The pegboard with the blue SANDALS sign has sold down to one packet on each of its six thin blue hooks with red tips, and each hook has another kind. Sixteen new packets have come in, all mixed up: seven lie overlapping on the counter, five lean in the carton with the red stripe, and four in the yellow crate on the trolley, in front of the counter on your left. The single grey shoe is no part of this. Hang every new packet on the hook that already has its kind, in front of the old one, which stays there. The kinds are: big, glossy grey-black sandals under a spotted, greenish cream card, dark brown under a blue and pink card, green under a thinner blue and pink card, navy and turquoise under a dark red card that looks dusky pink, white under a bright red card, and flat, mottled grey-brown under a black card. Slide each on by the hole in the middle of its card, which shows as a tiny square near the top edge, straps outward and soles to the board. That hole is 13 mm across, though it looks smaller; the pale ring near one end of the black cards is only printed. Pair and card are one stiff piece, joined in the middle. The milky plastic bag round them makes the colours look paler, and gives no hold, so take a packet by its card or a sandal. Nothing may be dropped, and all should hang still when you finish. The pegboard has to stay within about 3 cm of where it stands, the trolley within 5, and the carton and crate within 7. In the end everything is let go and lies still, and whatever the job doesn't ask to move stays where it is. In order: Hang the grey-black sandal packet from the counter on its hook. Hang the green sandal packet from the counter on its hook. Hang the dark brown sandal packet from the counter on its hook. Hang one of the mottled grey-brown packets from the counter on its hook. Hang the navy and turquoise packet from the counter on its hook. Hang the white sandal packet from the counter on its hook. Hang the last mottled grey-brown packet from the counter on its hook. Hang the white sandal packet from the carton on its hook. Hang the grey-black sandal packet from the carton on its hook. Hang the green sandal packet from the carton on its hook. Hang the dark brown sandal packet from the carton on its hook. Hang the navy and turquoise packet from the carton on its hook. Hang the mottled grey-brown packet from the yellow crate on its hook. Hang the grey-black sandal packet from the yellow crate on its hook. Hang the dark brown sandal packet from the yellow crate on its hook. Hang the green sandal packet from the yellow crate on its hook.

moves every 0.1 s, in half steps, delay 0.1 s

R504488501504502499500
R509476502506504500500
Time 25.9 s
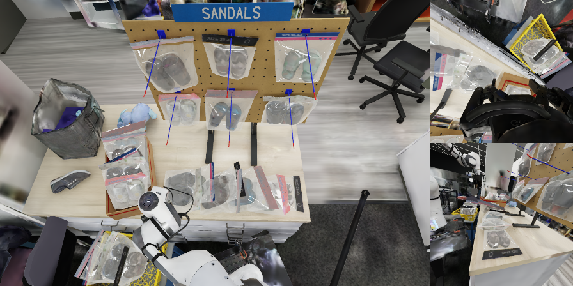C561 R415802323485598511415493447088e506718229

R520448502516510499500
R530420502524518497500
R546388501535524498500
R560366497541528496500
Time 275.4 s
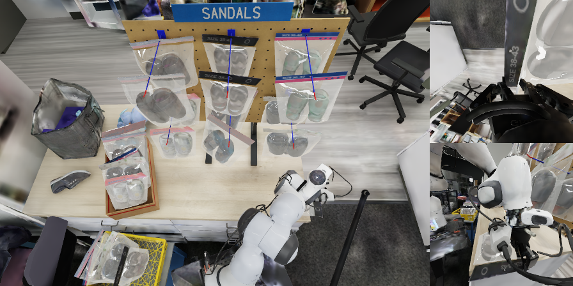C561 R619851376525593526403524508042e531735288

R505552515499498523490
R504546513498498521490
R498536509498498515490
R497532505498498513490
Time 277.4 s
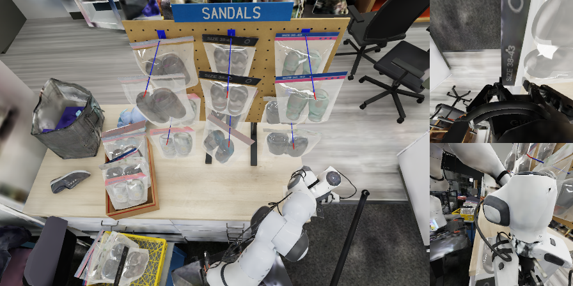C561 R622863379507596526400505506057e542744292

hold
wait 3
R504500501494498502500
R507500502490498503500
R514506504487498504500
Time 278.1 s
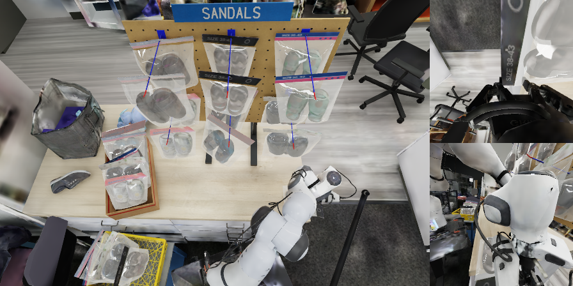C561 R622863379505596526400504506057e543744292

R523516506484498503500
R523518501485500500500
R521524502487502498500
R517526501491504497500
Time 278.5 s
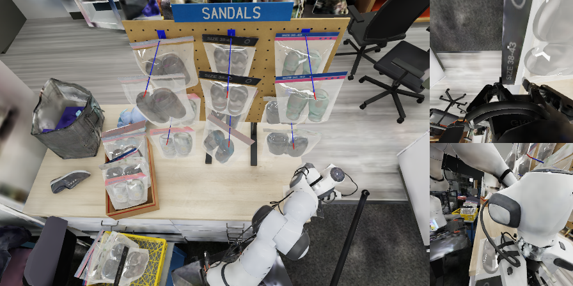C561 R622863380501597523400500503057e544747293

R515526500492504494500
R512524498492504494500
R512522498492504494500
R513520500494504493500
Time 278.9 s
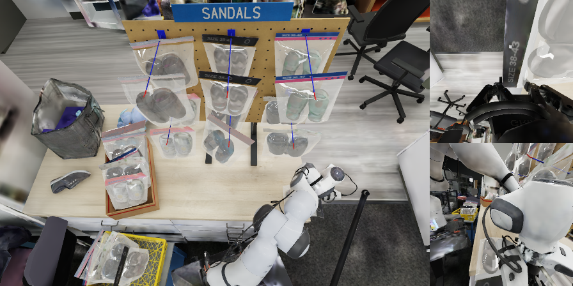C561 R623866381500598522400499503057e545749295

R513516500494504493460
R512510498494504493460
R512506498494504493460
R510504497494504493460
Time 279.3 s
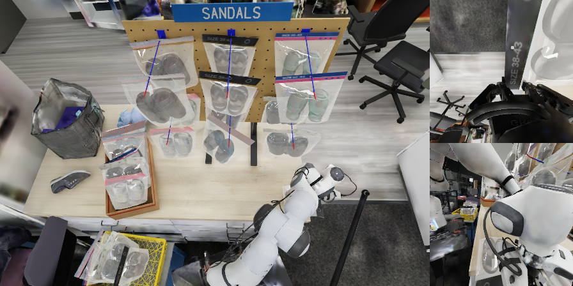C561 R623868381500598521400499503044e546751295

R510504497494504493460
R510504497494504493460
R510504497496504493460
R508504500496504495490
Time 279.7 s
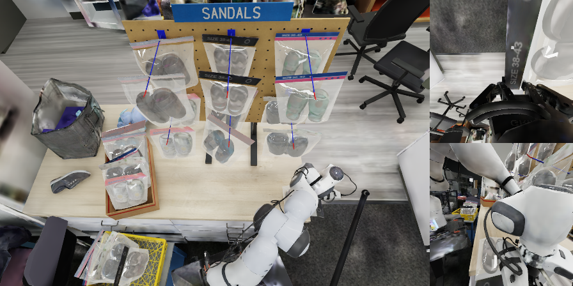C561 R623868381501598520400500503043e546751296

R506502500
R506502500
R505504503
R505504503
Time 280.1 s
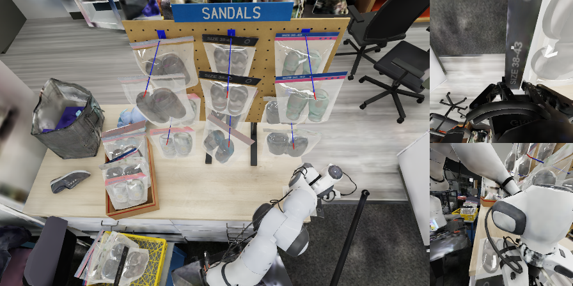C561 R624868380503598518400502505043e545751296

R503504503
R502502501
hold
hold
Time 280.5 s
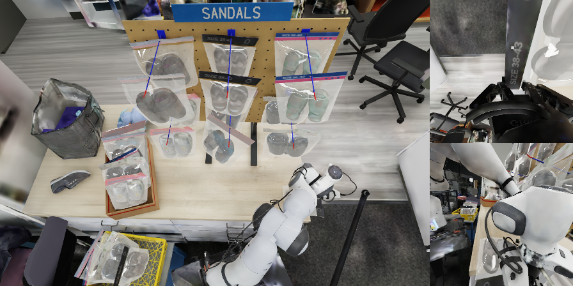C561 R624869381503598518400502505043e545751296

hold
hold
R502492499501500496490
R504484499502498491490
R506462498501498481490
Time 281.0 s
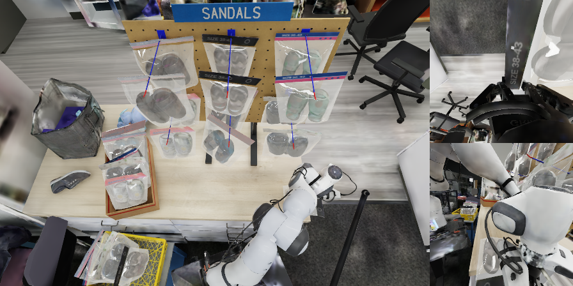C561 R625868381504598519400504505043e545751297

R505442494500500473490
R501418489501500462490
R493398483501500454490
R482386476500500452490
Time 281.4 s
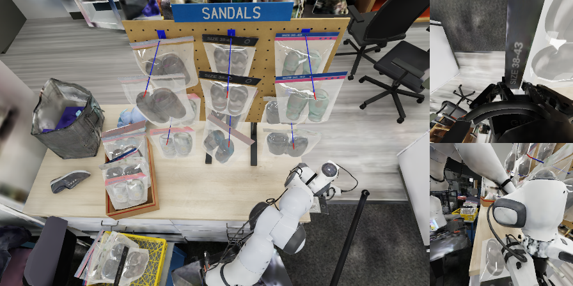C561 R630862384521596520402520505043e540748298

R472384471500502452490
R463382467502502458490
R460384464501502462490
R459382462502500472490
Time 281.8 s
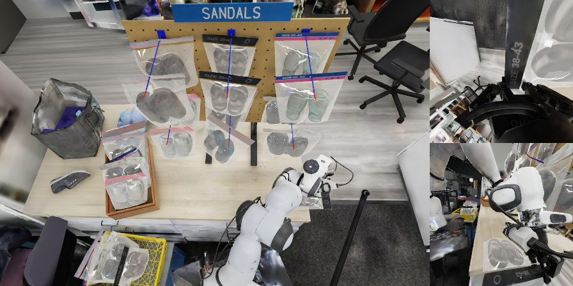C561 R630845386547586521412548504043e528741298

R461382460502498480490
R457376461505490490490
R454370459507484496490
R446362458510472499490
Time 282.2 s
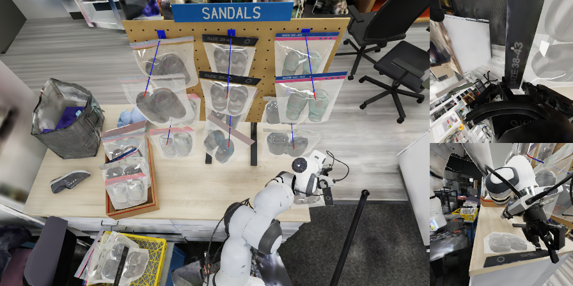C561 R628827386559577525420561502043e518733293

R434356455512464498490
R425352452513456496490
R418350449513454494490
R412352449515452493490
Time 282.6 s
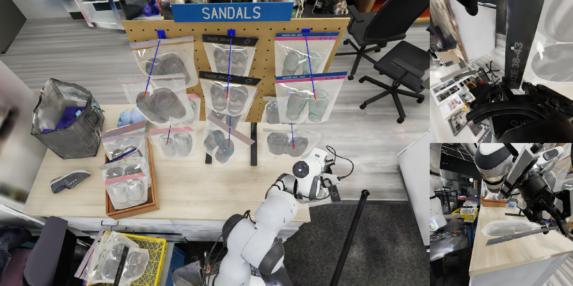C561 R623805385559571539424565496043e516725278

R410352450516452491490
R407354453516454489490
R405356453517456487490
R401358455518456484490
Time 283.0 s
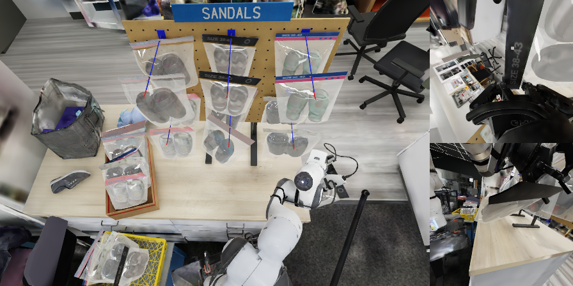C561 R615782382554562557431572488043e516719258

R399360457520456482490
R394362459518458482490
R392364459517460480490
R387366463517460480490
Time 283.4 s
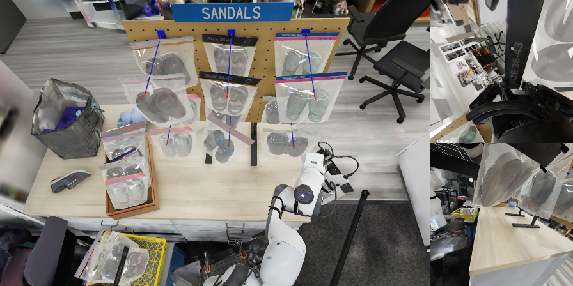C561 R604761380548550572441580484043e516718239

R381368465517460480490
R376374468515460481490
R372380470515460481490
R366388471511462482490
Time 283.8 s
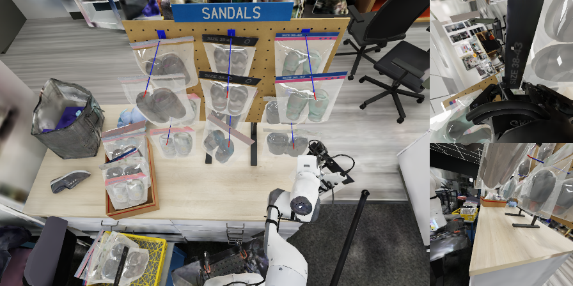C561 R590740378539537584452586484043e518721224

R360396473509464483490
R356404472507466483490
R352410473505466482490
R367426475503470482490
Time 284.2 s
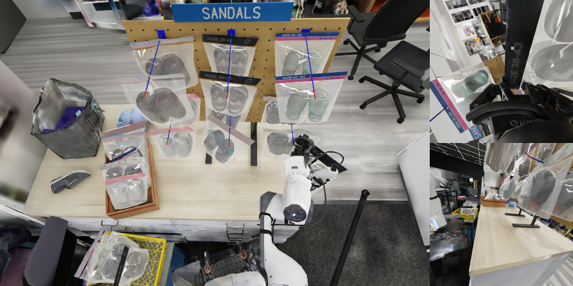C561 R571724378527527592461591485043e521725214

R380440475502474485490
R394450475502478485490
R422468477500484487490
R424470477500486485490
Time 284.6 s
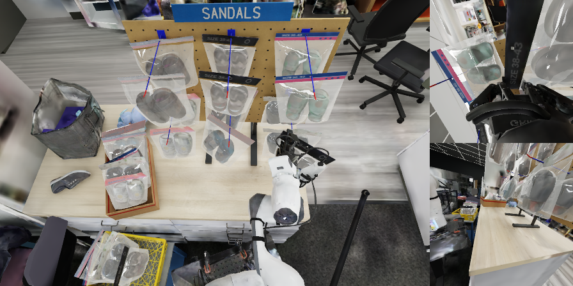C561 R555713378518522596467593485043e523728210

R420470478500486485490
R408464480501484483490
R423470479500486485490
R423470479500486485490
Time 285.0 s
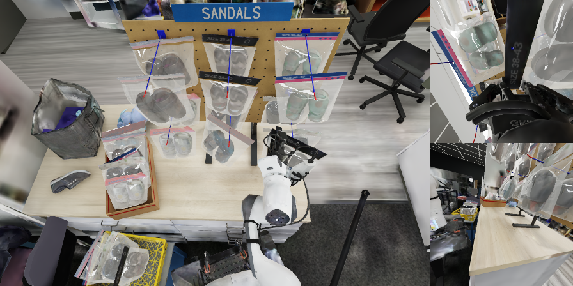C561 R544708378513518597472595486043e523728209

R420468478500488485490
R412464478502486485490
R427470478500490485490
R427468478502490485490
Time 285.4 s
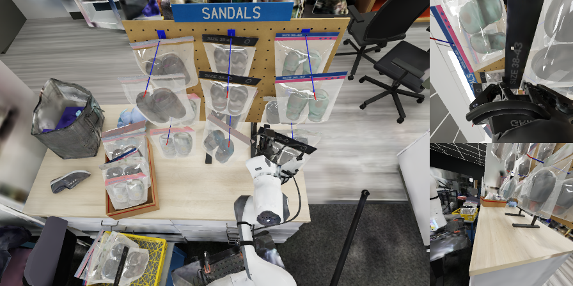C561 R531703378507515599478597487043e523729208

R425466479502490487490
R415458480504490486490
R430464481503492489490
R430460481503492489490
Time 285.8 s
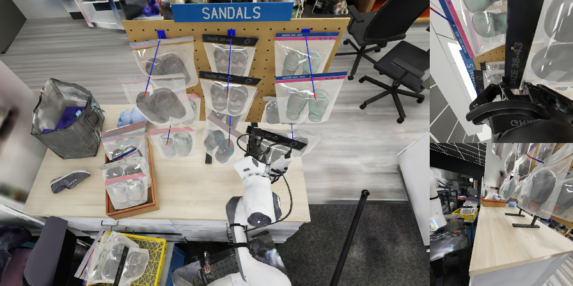C561 R521699377503513599482598488043e522729208

R426458484503492491490
R418452485505490490490
R431460487503492491490
R430458488504492493490
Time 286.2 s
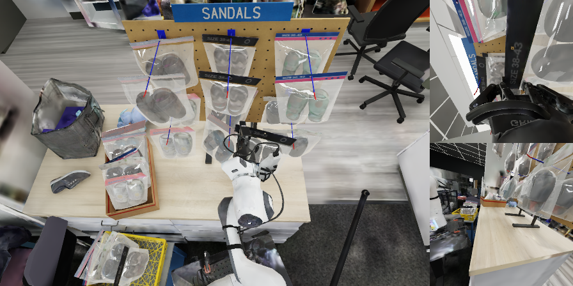C561 R510694376498510599486599490043e521728208

R428456488504492493490
R417452489504492493490
R433460491503494495490
R431458492503494495490
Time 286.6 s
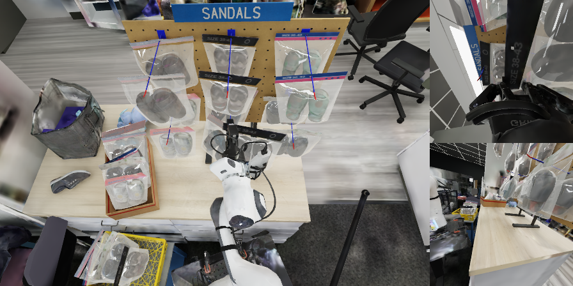C561 R500688375493507600489599492043e521727209

R429454492503494497490
R420448491505492496490
R434458490503494497490
R434450495503494497490
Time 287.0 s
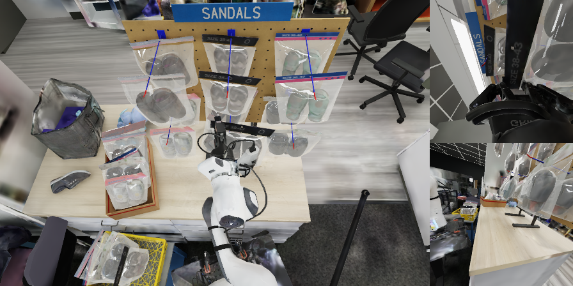C561 R489683374488504599490599495043e520726211

R431440500504492499490
R439436506504494499490
R451436511
R470448513
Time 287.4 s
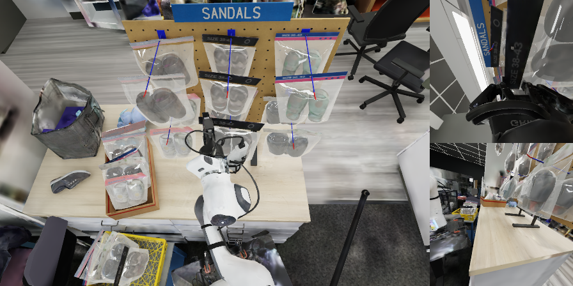C561 R480675374484500599490599498043e519724215

R485460513
R492474507
R496484501
R497492497
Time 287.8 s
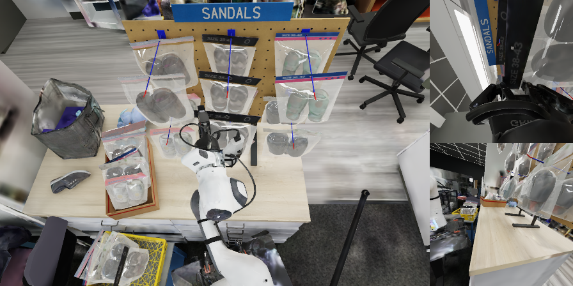C561 R478670377484499599490599499043e518723219

R498496494
R498498492
R498498492
R497498490
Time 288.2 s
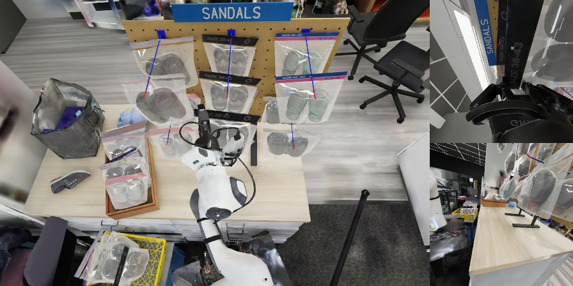C561 R478669377484500599489599499043e517722219

R497498490
R498500492
R503502495
R503502497
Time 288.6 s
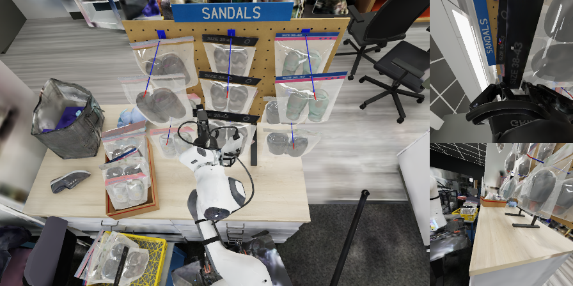C561 R477669377484501599490599497043e517722219

R504502499
R502504499
R502504499
R502504499
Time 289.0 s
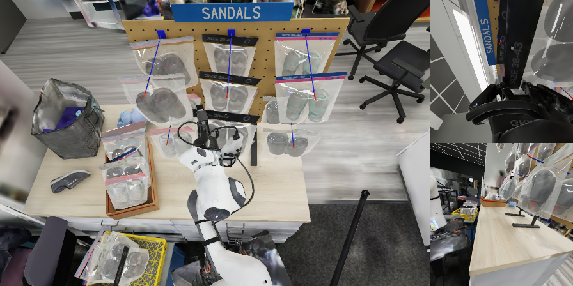C561 R477669376484501599491600497043e517723219

R502504499
R502504499
hold
hold
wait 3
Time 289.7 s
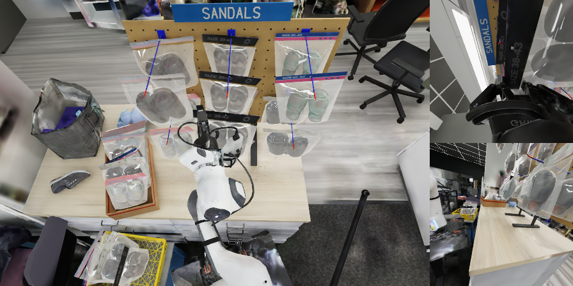C561 R477669376484502599491600497043e517723219

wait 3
R502496506
R501492510
R502482520
R503472530
R502462541
R498456551
R493462548
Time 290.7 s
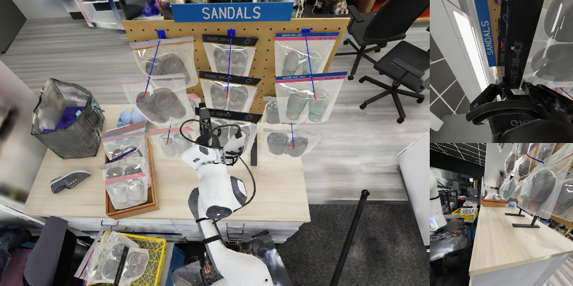C561 R479667378485501599490599497043e517722220

R490468545
R489474539
R488478531
R489482526
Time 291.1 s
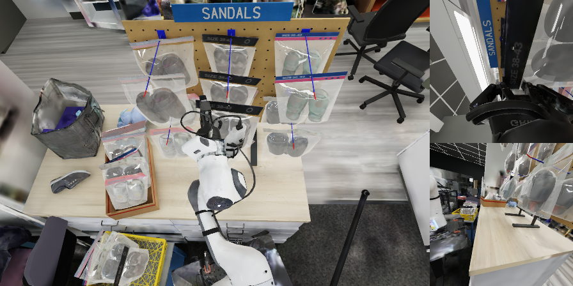C561 R480664383485501599490599498043e517720225

R490484522
R491486517
R490488516
R489490512
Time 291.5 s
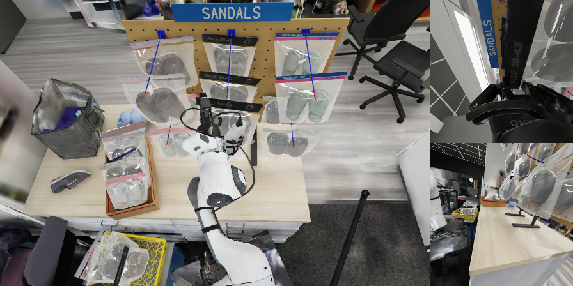C561 R480663384485501599490599498043e516720227

R489490512
R490492509
R494494508
R497496505
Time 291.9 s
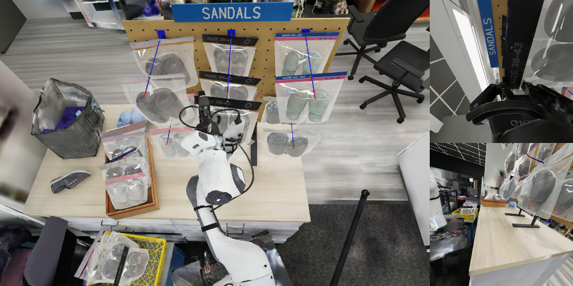C561 R478663385484501599490599497043e516720228

hold
hold
hold
hold
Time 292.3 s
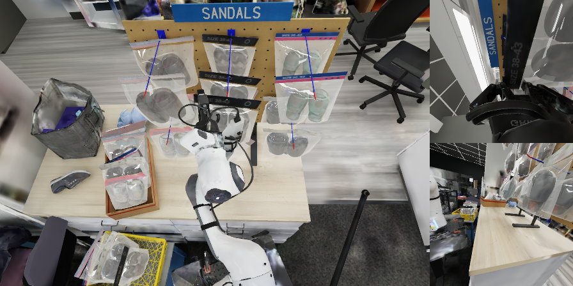C561 R478662386484501599490600497043e516719229

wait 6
R502502499
R502502499
R501504504
R502504506
R500504508
R500504513
R498504513
R496502516
R496500516
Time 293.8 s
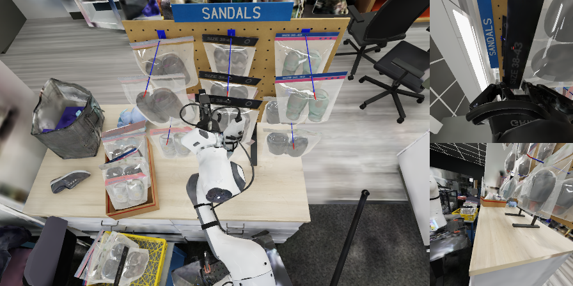C561 R479662387485502599490599497043e516719230

R494498516
R495498518
R495496518
R494494521
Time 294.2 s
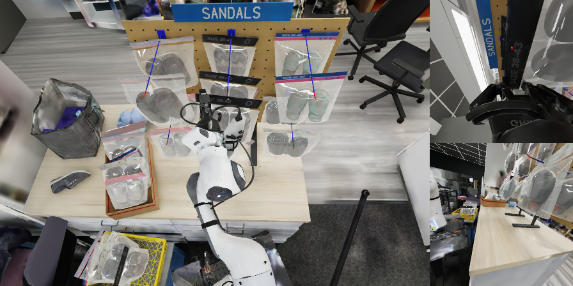C561 R479663388485502599490599496043e516719230

R494492521
R493492519
R493490519
R494490514
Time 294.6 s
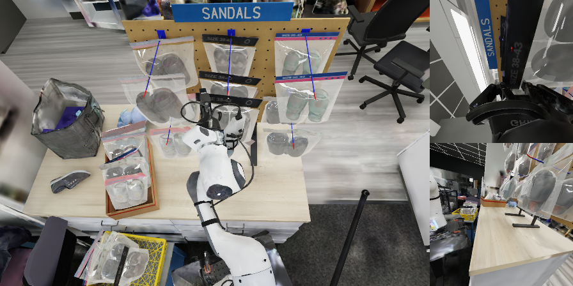C561 R479664389485503599491599496043e516719231

R494490514
R493490512
R493490511
R495490510
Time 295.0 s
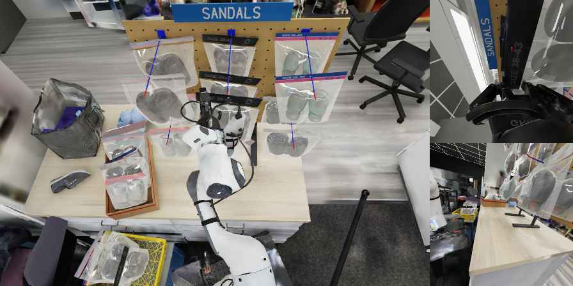C561 R479664390485503599491599496043e516719232

R496492507
R499496504
hold
hold
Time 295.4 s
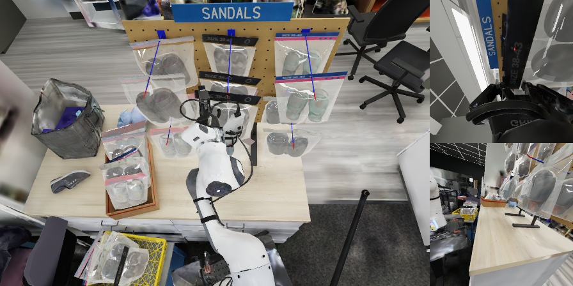C561 R479663391484501599491600497043e515718233

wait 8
R500502500
R501504504
R502506512
R502508520
R502510533
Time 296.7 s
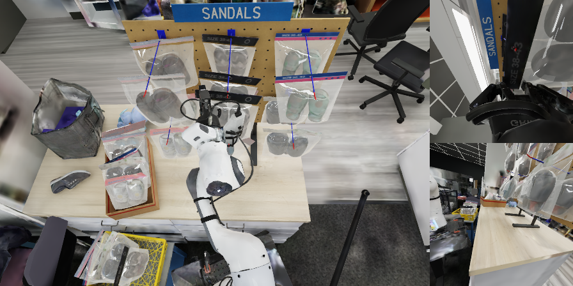C561 R479663392484501599490600497043e515718234

R501508546
R498504557
R498498563
R500494569
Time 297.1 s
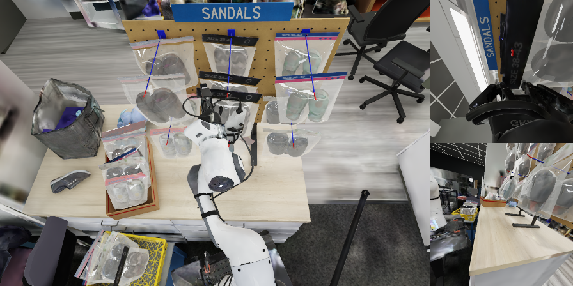C561 R480665396484502599490599496043e515718237

R500494571
R498494557
R499494552
R498494549
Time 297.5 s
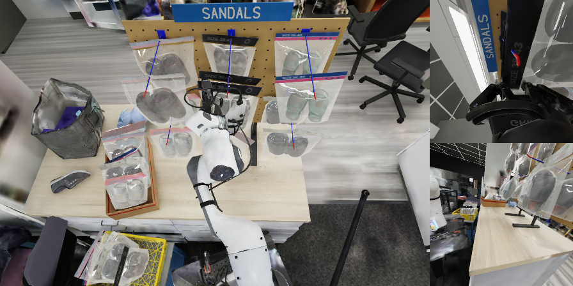C561 R480665404483502599490599497043e513717243

R499494546
R498494536
R498494534
R497494530
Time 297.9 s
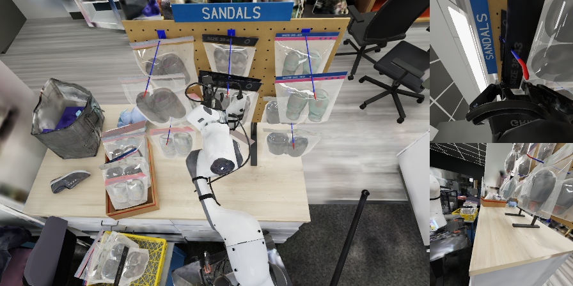C561 R481665408484502599490599497043e512717248

R497494530
R498496530
R498496530
R498496528
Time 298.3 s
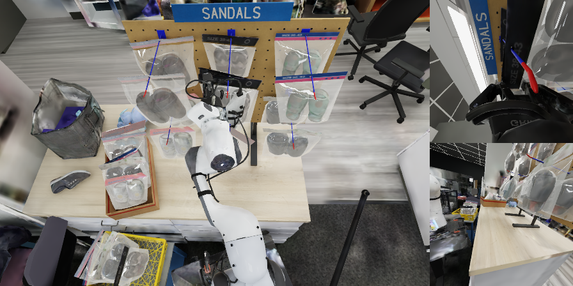C561 R481665411483502599490599497043e511717250

R497496524500500500522
R497496518500500500522
R496496514500500500522
R497498511500500500515
